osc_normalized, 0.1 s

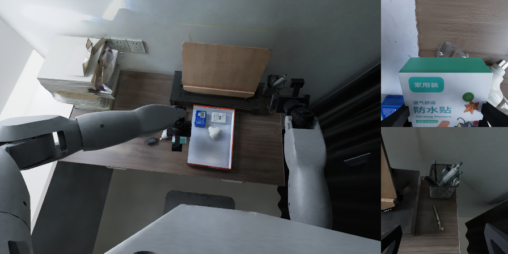R 595 -297 234, 79 -10 -61, -1 -99 15, 89. L 430 147 99, 1 1 -100, -5 100 1, 60. Base. Head 5 69. Camera 155 64 945, 35 4 -94, 10 -99 -1

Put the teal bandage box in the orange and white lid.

[0.000, 0.000, 0.000, 0.000, 0.000, 0.000, -0.99, -0.099, -0.179, -0.046, -0.006, -0.004, -0.042, -0.22, 0.000, 0.000, 0.000, 0.000, 0.000]
